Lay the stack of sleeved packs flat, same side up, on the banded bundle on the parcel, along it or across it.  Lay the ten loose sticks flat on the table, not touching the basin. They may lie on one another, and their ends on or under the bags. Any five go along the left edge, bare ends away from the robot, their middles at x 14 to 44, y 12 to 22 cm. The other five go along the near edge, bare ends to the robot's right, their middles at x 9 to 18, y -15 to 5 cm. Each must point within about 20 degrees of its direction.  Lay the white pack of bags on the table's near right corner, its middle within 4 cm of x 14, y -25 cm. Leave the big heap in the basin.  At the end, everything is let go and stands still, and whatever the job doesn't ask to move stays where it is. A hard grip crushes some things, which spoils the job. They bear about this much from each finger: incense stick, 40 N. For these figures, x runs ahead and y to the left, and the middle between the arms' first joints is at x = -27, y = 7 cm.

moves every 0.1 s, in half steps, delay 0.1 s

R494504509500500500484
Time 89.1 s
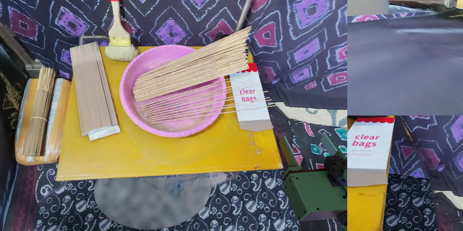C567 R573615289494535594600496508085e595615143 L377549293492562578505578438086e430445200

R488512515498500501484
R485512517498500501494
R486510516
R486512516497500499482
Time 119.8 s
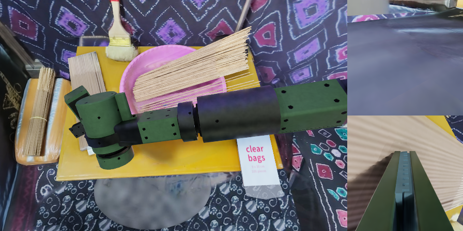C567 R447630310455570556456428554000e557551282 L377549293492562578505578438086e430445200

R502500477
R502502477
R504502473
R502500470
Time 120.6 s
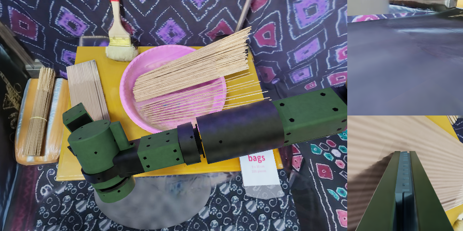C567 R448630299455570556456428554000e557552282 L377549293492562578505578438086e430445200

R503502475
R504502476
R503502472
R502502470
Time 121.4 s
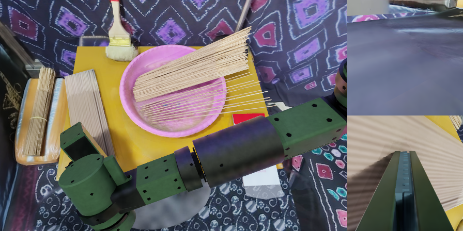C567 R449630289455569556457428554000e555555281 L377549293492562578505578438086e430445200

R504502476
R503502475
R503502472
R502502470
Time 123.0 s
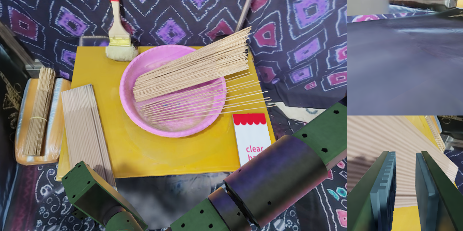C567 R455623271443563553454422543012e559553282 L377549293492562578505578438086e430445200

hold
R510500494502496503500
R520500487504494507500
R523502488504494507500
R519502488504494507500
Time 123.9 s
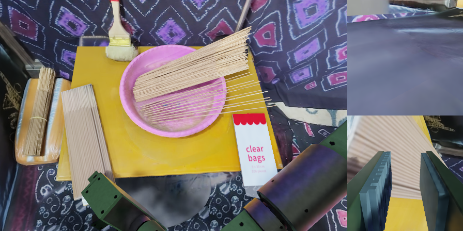C567 R462622266433553551459415533018e569556282 L377549293492562578505578438086e430445200

R520502487504492507500
R522502486505492508500
R524504485505492508500
R517502489503494508500
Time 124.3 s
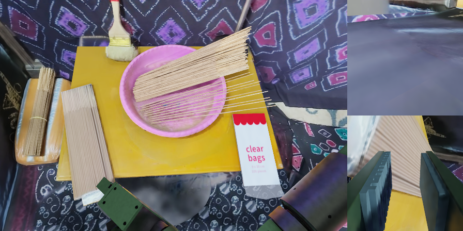C567 R466622263427547549462412527018e577559281 L377549293492562578505578438086e430445200

R516504492504492509509
R517506489506490510509
R517508489506492510500
R513506491505492508500
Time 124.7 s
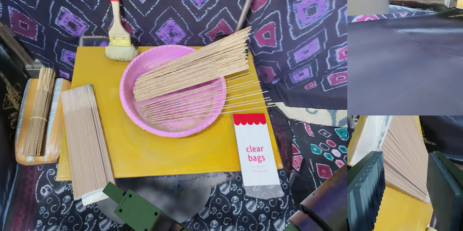C567 R470623261420539546467408522027e585562279 L377549293492562578505578438086e430445200

R512506492505492508507
R510508494505492508507
R508510495505492508500
R508510495505492508500
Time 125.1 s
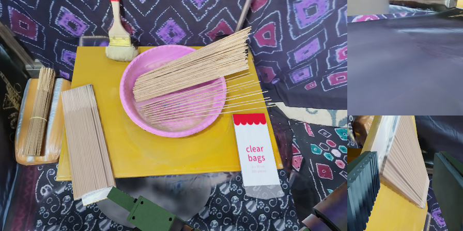C567 R472625259415532542472405516034e591565277 L377549293492562578505578438086e430445200

R509508496505492508500
R505506497503496505500
R502506499502498503506
R502508499502496503506
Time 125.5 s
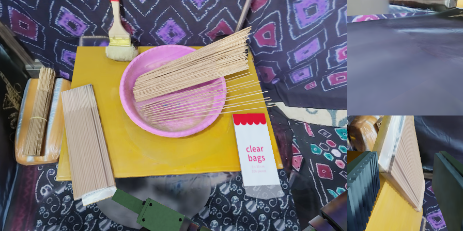C567 R473626258412527539476404512038e596568275 L377549293492562578505578438086e430445200

R502510499502496503500
R500508500502496503500
R502508499502496503500
R502510499503496505500
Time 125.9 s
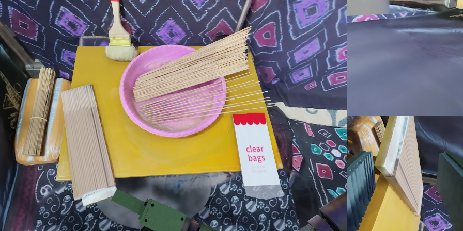C567 R473628258410524537478403509040e597569274 L377549293492562578505578438086e430445200

R502510499503496505500
R502508499502496503500
R500508500502496503500
R499510498503496505500
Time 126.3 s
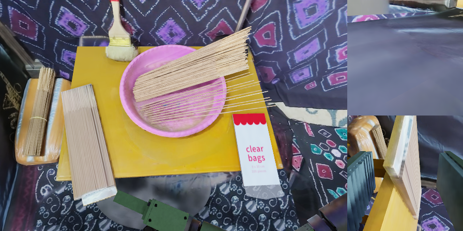C567 R473630258408520535481402507040e599571272 L377549293492562578505578438086e430445200

R501506497
hold
hold
hold
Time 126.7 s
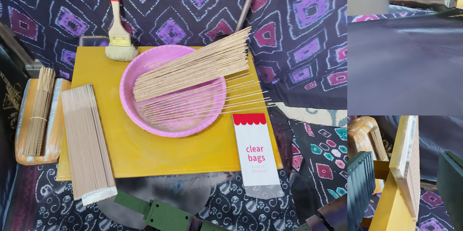C567 R473631258408519534482402505040e599573272 L377549293492562578505578438086e430445200

hold
R489504505
R479506509
R474504507
R474504507
R478504507
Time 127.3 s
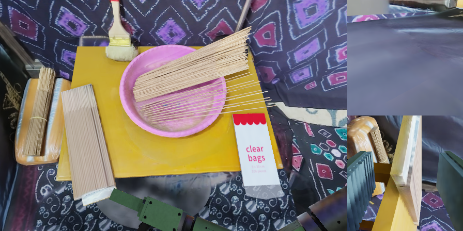C567 R469632260408519534482402505040e596574272 L377549293492562578505578438086e430445200

R478504507
R475506509
R475506509
R480504506
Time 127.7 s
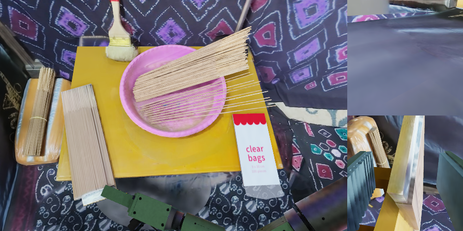C567 R464633262408519534482402505040e592575273 L377549293492562578505578438086e430445200

R480504506
R477504508
R484502505500500500488
R496500500500500500488
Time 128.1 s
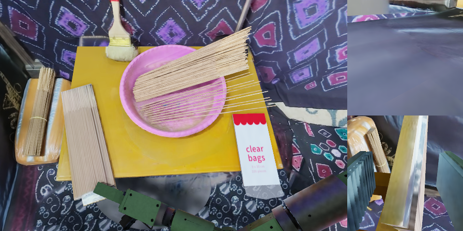C567 R460634263408519534482402505032e589575273 L377549293492562578505578438086e430445200

hold
hold
hold
hold
R500500500500500500471
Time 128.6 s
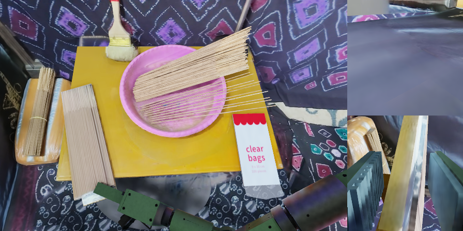C567 R460634263408519534482402505029e588575273 L377549293492562578505578438086e430445200

R500500500500500500471
R499500503498500501484
R500502500497500499485
R502502499499500498485
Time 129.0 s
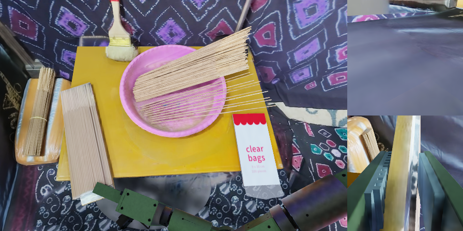C567 R459633263408518534483402504016e588575273 L377549293492562578505578438086e430445200

R502502499498500501485
R500490500
R500478500
R501462502
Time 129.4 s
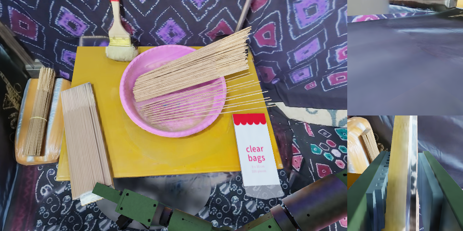C567 R459631263407518533483402505013e588573274 L377549293492562578505578438086e430445200

R501446502499500498488
R500438500500500500489
R501438502498500501490
R501466502500500500490
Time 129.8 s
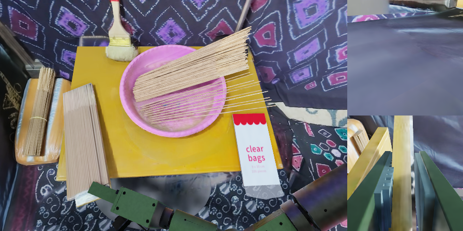C567 R459620262408520533482402507010e588567277 L377549293492562578505578438086e430445200

R499490503503500501490
hold
hold
hold
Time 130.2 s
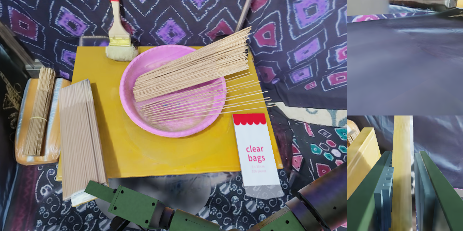C567 R459618262408519533482402506010e584566278 L377549293492562578505578438086e430445200

R475502509503504498490e478512500
R412510530511512498490e422542493
R343510541513518499490e362570477
R305504537508526495490e326582455
R304496517497528492490e317574434
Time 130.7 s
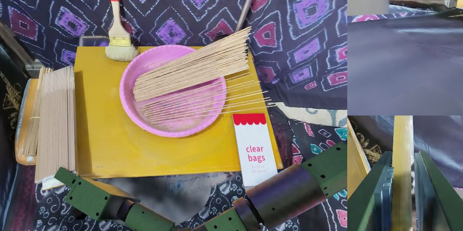C567 R431621272414519548478402500010e565575273 L377549293492562578505578438086e430445200

R338492495490522492491e341550431
R400494488490514495490e401528450
R460496490494504499490e460510478
R493498497
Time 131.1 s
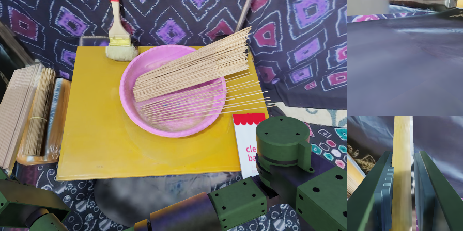C567 R408619271421525556475403509010e541584263 L377549293492562578505578438086e430445200

hold
hold
hold
R493504504e494504494
R478514514501502502490e485514484
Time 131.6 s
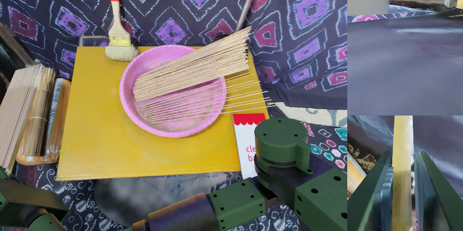C567 R408620272421525556475404508010e539586262 L377549293492562578505578438086e430445200

R461528528502504503490e472524468
R450542532502504506490e464532454
R450558532500504504490e458536446
R454574525502504499490e458534442
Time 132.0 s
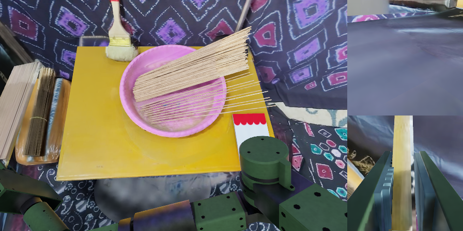C567 R398629279422522559478403508010e534591254 L377549293492562578505578438086e430445200

R463584517500502496490e458530442
R474582507497500495490e466526448
R482566502497498495490e473518458
R491542497e484510475
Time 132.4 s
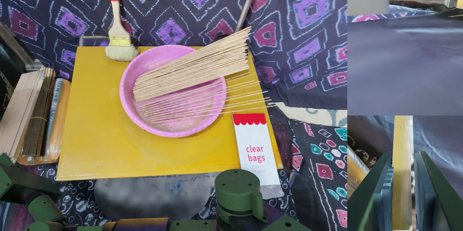C567 R393646282423526559474404509010e527596244 L377549293492562578505578438086e430445200

R495514496e494504490
hold
hold
hold
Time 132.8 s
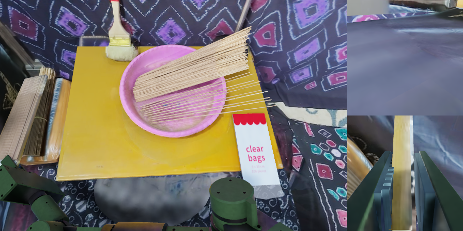C567 R392648282423526559474404509010e525597242 L377549293492562578505578438086e430445200

hold
R501510502
R501518502
R501520502
R499518503
R498516501e499516479
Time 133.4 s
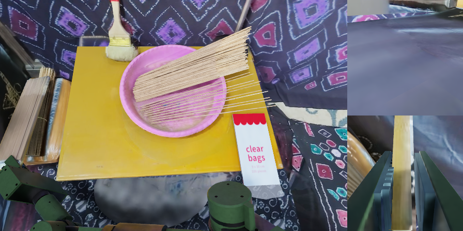C567 R392652283423526559474404509010e524598240 L377549293492562578505578438086e430445200

R500512500e501518476
R502512499
R501512502
R499512503
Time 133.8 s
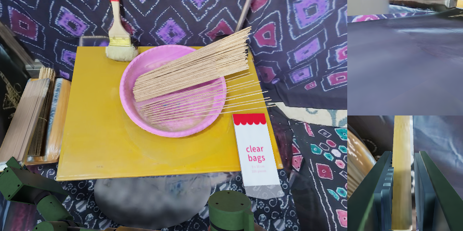C567 R392654283423526559474404509010e524600237 L377549293492562578505578438086e430445200

R498508501
R500508500
R500510500e500512481
R500510500e500514478
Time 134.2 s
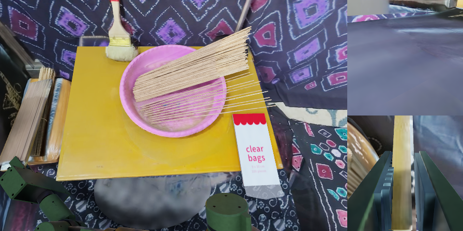C567 R392656283423526559474404508010e523601235 L377549293492562578505578438086e430445200

R502510499
R501510502
R501510502
R498508501
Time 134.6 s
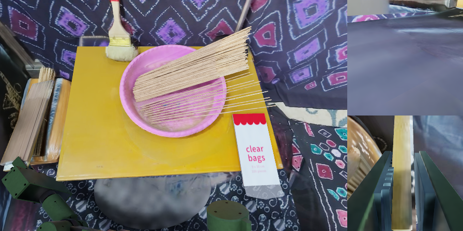C567 R392658283423526559474404509010e522602232 L377549293492562578505578438086e430445200

R498508501
R500508500e497508485
R500504500e500510486
hold
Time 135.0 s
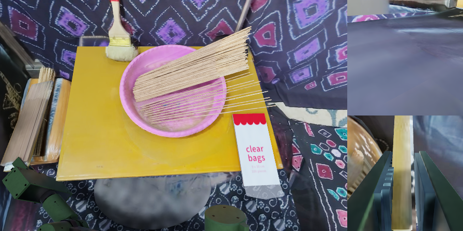C567 R391659283423526559474404508010e521602231 L377549293492562578505578438086e430445200

hold
hold
R500506500494502499523
R500512500491502497523
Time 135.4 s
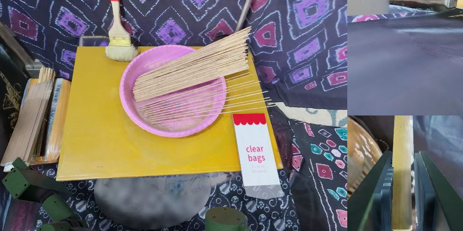C567 R392660283424527559473404509020e521602230 L377549293492562578505578438086e430445200

R502512499489502498533
R500512500490502499520
R500512500492502498526
R500510500491502497520
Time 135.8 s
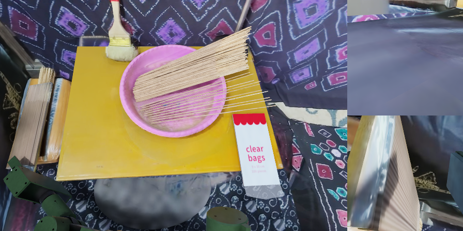C567 R392663283425533558472406516068e522603230 L377549293492562578505578438086e430445200

R508506495488502496518e513510499
R515500490490502495512e527516504
R519496488491502497500
R522492486495500496500
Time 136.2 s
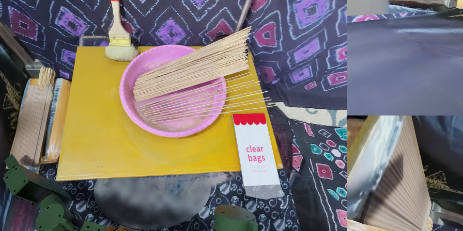C567 R394663281427539556469408524086e525604232 L377549293492562578505578438086e430445200

R523490488497500495500
R523492488496502493500
R522470486493502493495
R524448485493500493495
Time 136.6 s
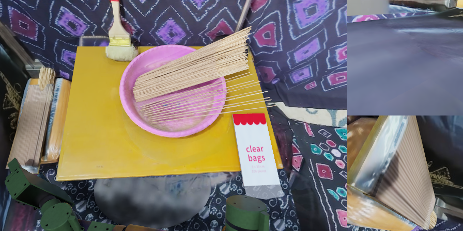C567 R398658277429545555464410527083e531604237 L377549293492562578505578438086e430445200

R517422494493500493487
R510404501496500493488
R511398502497502495487e505472537
R516398499494504494490e503474531
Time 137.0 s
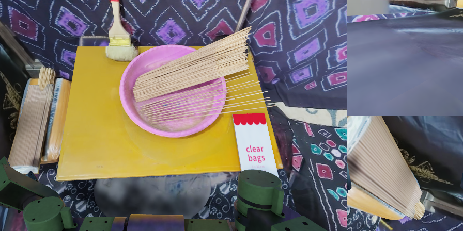C567 R401639276431550553460413530065e534598247 L377549293492562578505578438086e430445200

R527402497493506493491
R534402494493508493493
R541406493494510494493
R546408490494510494495
